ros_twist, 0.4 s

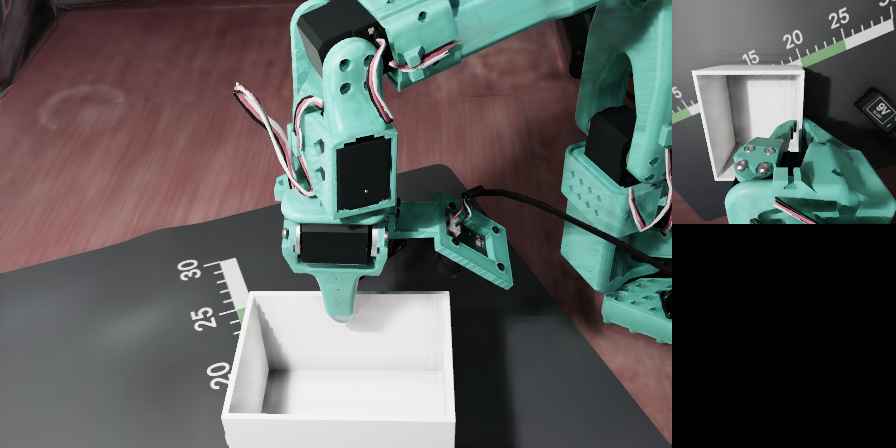R 177 88 58, 4 0 -100, 0 -100 0, 3. Camera 133 395 370, 10 -78 -62, -99 -8 -7

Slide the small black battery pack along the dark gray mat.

twist: {linear: {x: 0.002, y: -0.011, z: 0.026}, angular: {x: -0.02, y: 0.04, z: -0.05}}
gripper: {position: 0.033}
